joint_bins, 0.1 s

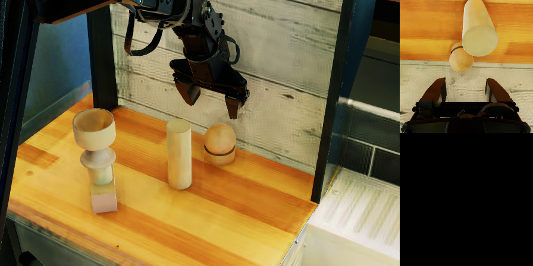R joints 13 34 -5 -5 37 12, 450 95 90, 39 2 -92, -7 100 0, 55. Camera -100 -238 524, 67 43 -61, 54 -84 0

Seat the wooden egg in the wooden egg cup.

128 130 128 128 127 128 255
